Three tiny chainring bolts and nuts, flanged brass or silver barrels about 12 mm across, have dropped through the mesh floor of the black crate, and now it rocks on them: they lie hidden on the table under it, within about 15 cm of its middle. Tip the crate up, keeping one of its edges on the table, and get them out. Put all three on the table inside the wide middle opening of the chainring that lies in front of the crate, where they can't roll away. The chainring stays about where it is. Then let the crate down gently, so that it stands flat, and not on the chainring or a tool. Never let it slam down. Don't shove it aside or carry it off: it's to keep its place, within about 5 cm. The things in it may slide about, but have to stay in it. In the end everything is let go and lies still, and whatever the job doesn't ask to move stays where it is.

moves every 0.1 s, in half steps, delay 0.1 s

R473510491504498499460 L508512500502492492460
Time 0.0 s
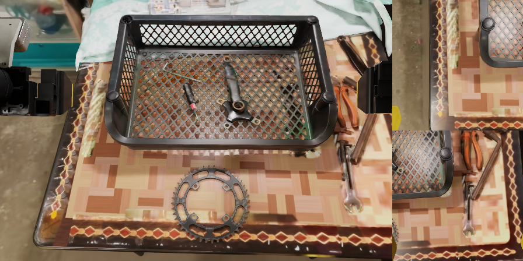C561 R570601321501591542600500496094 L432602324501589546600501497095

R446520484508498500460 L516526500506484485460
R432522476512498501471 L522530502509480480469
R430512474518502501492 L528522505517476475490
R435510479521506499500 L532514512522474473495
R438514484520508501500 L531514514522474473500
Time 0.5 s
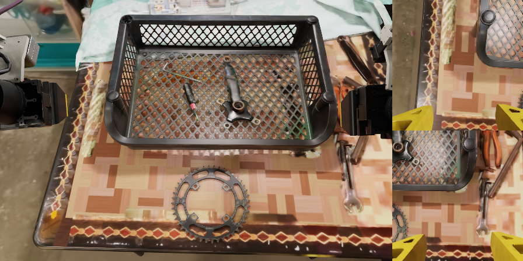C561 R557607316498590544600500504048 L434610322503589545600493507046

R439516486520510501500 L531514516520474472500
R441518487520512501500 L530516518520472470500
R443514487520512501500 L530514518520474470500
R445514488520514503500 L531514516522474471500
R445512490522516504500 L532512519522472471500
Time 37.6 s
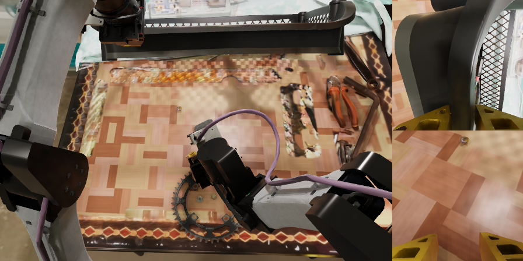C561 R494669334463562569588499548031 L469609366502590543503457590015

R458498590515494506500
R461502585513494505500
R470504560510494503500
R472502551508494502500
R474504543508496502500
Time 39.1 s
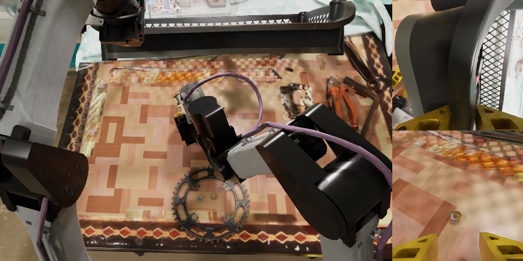C561 R485668358458553574587499549031 L469609366502590543503457590015

R491514512
R491514510
R491514510
R491514510
R491514510
R491514510
R491514510
R491514510
R491514510
R494512509
R497506505
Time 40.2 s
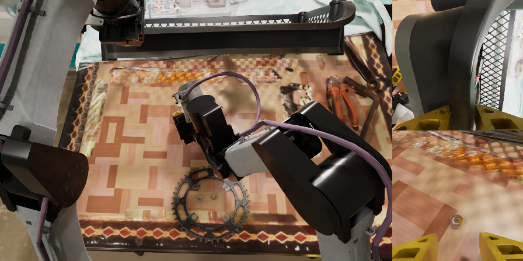C561 R484669360458553574587499550031 L469609366502590543503457590015

R497498503
R498496501
R498496501
hold
hold
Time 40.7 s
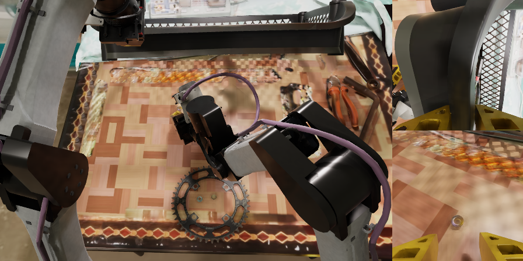C561 R484670360458552574587499550031 L469609366502590543503457590015

R489512520
R478524538
R474536543
R481542532
R492542514
R496540507
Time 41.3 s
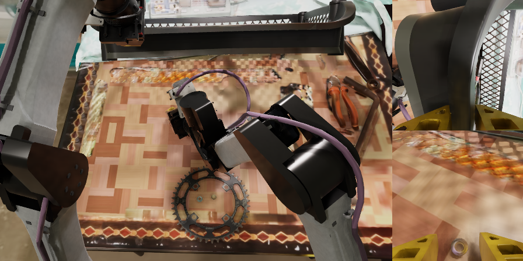C561 R480674366458552574587499550031 L469609366502590543503457590015

R500528500500500500476
R503528497499500498476
R506528491495500495488
R509530490493500494500
R509530490491500494500
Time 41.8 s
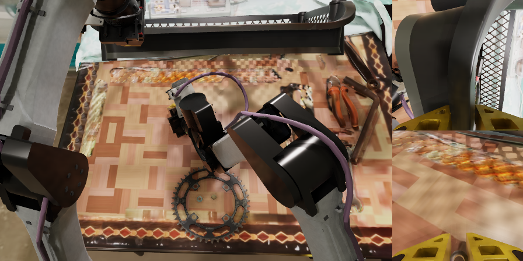C561 R479676368456548576586499550011 L469609366502590543503457590015

R509530490491500494500
R509530490491500494504
R509530490491500494500
R517488475491500494500
R525450461491500494500
R525452461491500494500
R515454475
R504470491
R505492489
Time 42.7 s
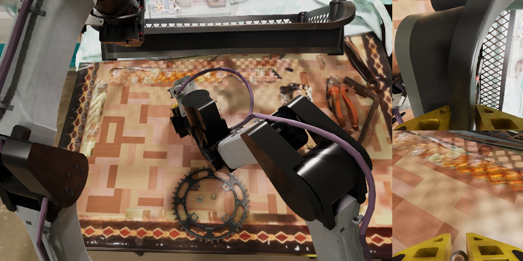C561 R481670365457551575586499550011 L469609366502590543503457590015

R505492489
R503490490
R502488492
R502486492
R502486492
R502486492
R502486492
R502486492
R502486492
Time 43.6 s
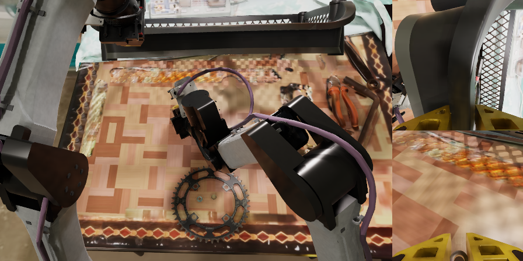C561 R482671364458553574586499550011 L469609366502590543503457590015

R501484496
R500486500
R500492500
R499494498
R499494498
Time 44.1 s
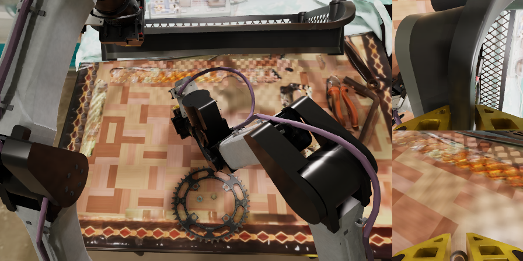C561 R482670364458553574586499550011 L469609366502590543503457590015

R500494500
R500494500
R500494500
R498494499
R500492500
R500494500
R500494500
R506488470
R513484441
R523476421
R508468446507502506500
R505466450507504506500
R510472447503506505500
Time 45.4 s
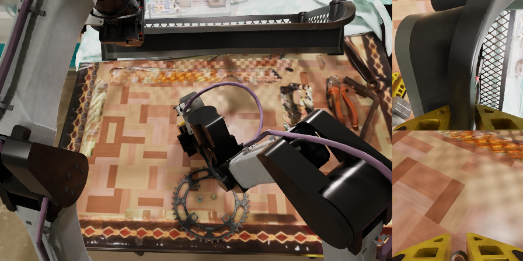C561 R486670352458556572585497552011 L469609366502590543503457590015

R519480426498506501500
R514482448497506503500
R516488446496506501500
R522500438492506498500
R528508416489506495500
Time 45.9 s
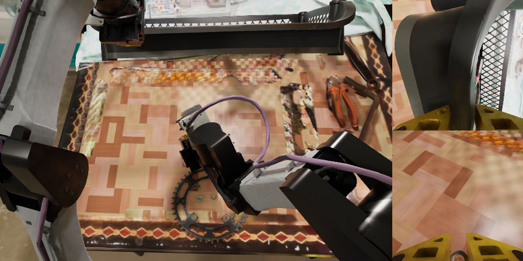C561 R488666341458555572585498552011 L469609366502590543503457590015

R520504439492506498500
R521502443492508498500
R524504438491508496500
R532508417487508495500
R524506438491508496500
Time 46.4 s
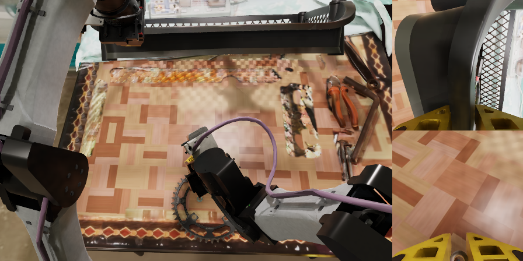C561 R492666327459560569585498553011 L469609366502590543503457590015

R528514441491510496500 L499518479506500500500
R531524436489510493500 L500536461513500499500
R536528418488508491500 L500550446519500499500
R530518442491508494500 L499536465515500500500
R528526458495510497500 L496538466516500500500
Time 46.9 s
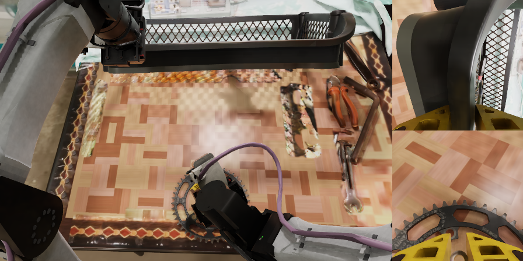C561 R495666310459565565584498554011 L469614359503587549502451587016

R528540464495512497500 L496546462520500501500
R527546461497510495500 L495554455520500501500
R514534477500510500500 L495556455522500502500
R507524498501510502500 L493558457522500502500
R504516507503510505500 L492554459522500502500
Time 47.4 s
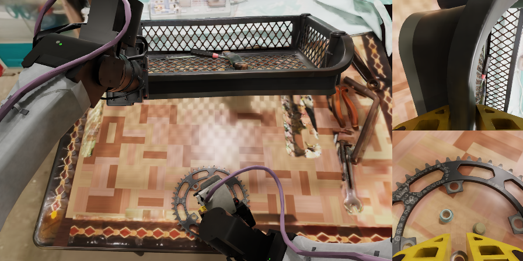C561 R499673302462568563584497554011 L470623350504582558502442582016

R502512509503508505500 L492560459522500504500
R502512507503508505500 L492566459522500504500
R502510507503508503500 L492564461520498503500
R502508507503506503514 L489570462518498503504
R502504507503506503511 L489574464520498503500
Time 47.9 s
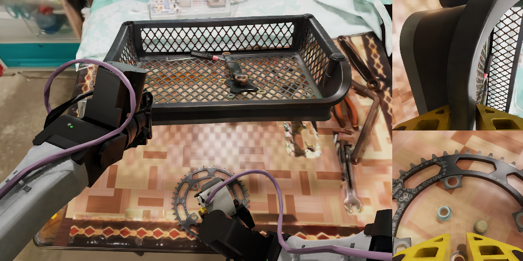C561 R499675302463568563585498552013 L470635340505570571501429570016

R503504505502506501507 L488574468517498505500
R505504503502506501500 L487578472517496505500
R505506503502506501500 L486578476520494503500
R505506503502506501500 L485578478520494503500
R505482503501506498500 L486576482518494503500
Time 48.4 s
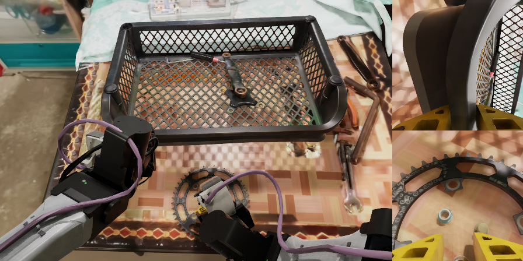C561 R499675302462567564585499552022 L470648333506561579502421561017

R505458503 L485572486520494503500
R513434491491506494540 L483572487514492504500
R515424481482506489540 L484566492510492503504
R527440468473504478540 L482550497503492503500
R538470458468504471519 L483536502499492502500
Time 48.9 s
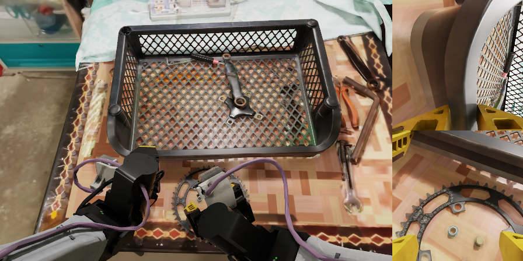C561 R497661303460565565586502551065 L470663329506554584503416554018

R543496455467502469510 L481544493491494502500
R539514463472502472500 L480544489487494503500
R532506471476502479500 L479544484485494502500
R523494477481502485500 L480544480485496502500
R513482481484502490500 L480544480485496502500
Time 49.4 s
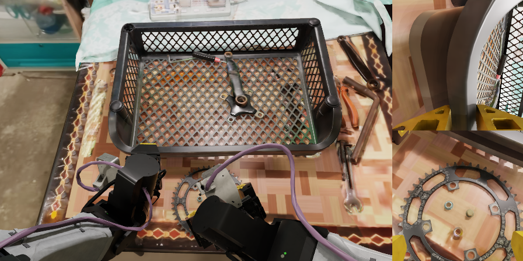C561 R502657297469578554586498551079 L470663331505550586502414550017

R508478486487502493500 L480544480485496502500
R508482486489502493500 L480544480485496502500
R510484486489504493500 L480544480485496502500
R507482487491504496500 L480544480484496504500
R505480489491502496500 L482544481484496504500
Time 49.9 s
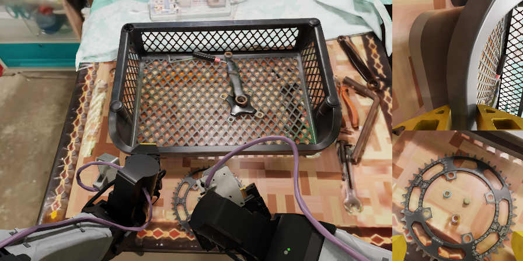C561 R504654295473582550586498551079 L470663331506550586502413550017

R503486490492502498500 L480544480483496504500
R502490492 L480544480483494504500
R501494496 L478544480483494504500
R499492498 L480544480485496502500
R498492499 L478542482485494502500
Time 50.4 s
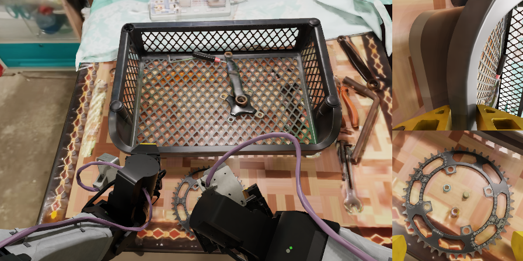C561 R504652294474584547586498551079 L470663331506550586502413550017

R496490499 L478544482483494504500
R496490501 L480544480483496504500
R496490501 L480544480483496504500
R496490501 L480544480484496504500
R496490501 L480544480483496504500
R496490501 L480544480483496504500
R496492501 L478544480483496504500
R498496499 L480544480483496504500
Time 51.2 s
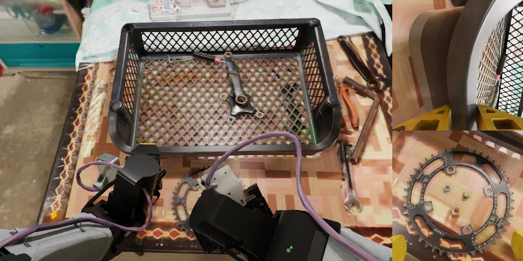C561 R504652294474584547586499551079 L470663331506550587502413550017

L480544480483496504500
L480544480483496504500
L480544480484496504500
L482544481485496502500
L480544480483496504540
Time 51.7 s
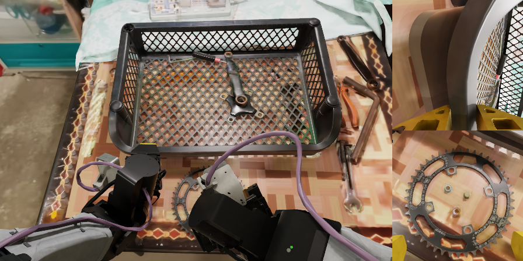C561 R504651294474584547587499550079 L470663331506550587502413550017

L480544480483496504540
L479534484487494501524
L483516494497492497500
L483512495499492498500
L483512495499492498500
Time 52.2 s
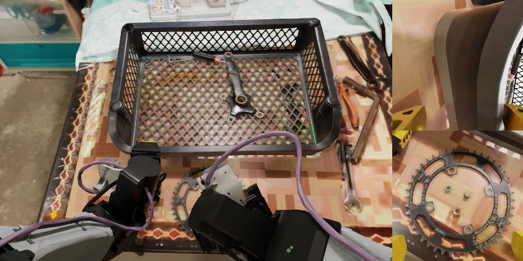C561 R504651294474585547587499550079 L470667329506556583506417555056

L484480475499490498500
L485448453499490498500
L485414446499490496500
L474402456497484497500
L467408469491480504500
L464418472486480507500
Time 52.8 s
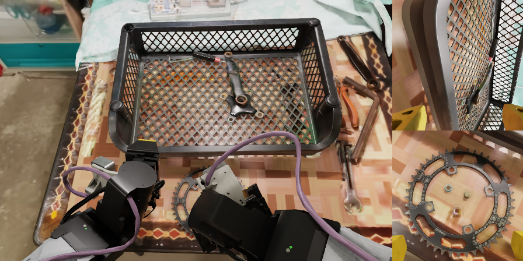C561 R504651294474585547586499550079 L473650322512551585505414551056

L464456480488480507500
L464488488490482506500
L468512496493482502500
L476506504499484498500
L483498510503484495500
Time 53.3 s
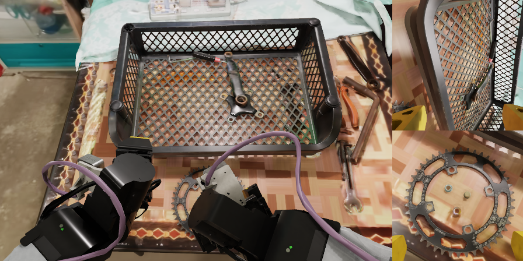C561 R504651294474585547587499550079 L471643318508558581509419557056

L486492513506484493500
L486492513506484493500
L486490515506484491500
L486490515506484491500
L486488515506484491500
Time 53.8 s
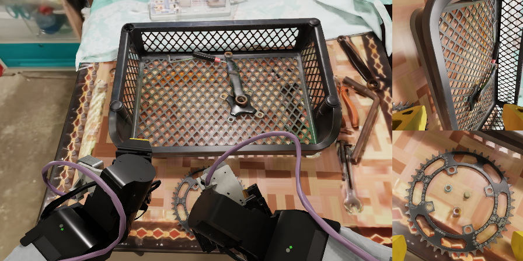C561 R504651294474585547587499550079 L470643317507559580510419558056

L488490513506484491500
L488488513508484492500
L488488515508484492500
L488488515508484492500
L488488515508484492500
L488488515508484492500
L488488515508484492500
L488488515508484492500
L490488514508486492500
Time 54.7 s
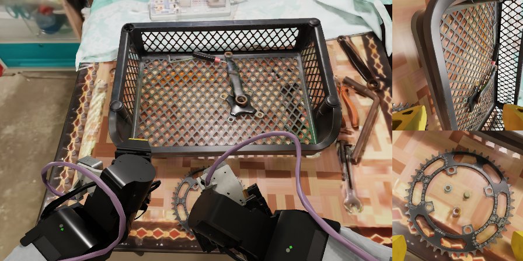C561 R504651294474585547587499550079 L470643317506559581508419558056

L495488513506490493500
L497492510505494495500
L498494508503496497500
L498494506
L498496506
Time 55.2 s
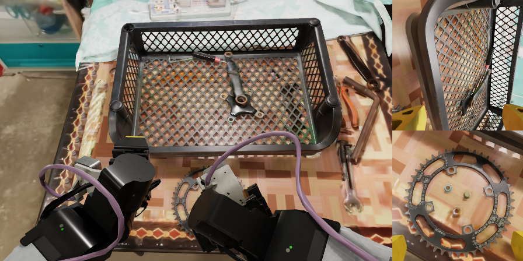C561 R504651294474585547587499550079 L469642318504557582504418556056

L498496506
L498496506
L498494506
L498496506
L499496504
L499496504
L499496504
L499496504
L499496504
L499496504
L501496502
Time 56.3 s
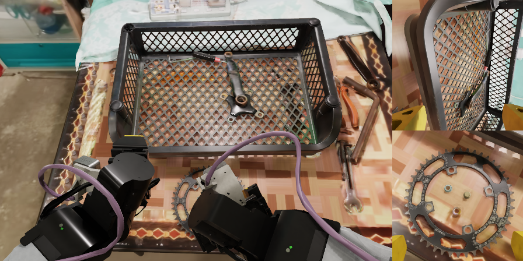C561 R504651294474585547587499550079 L469642319504556583503417556056

done
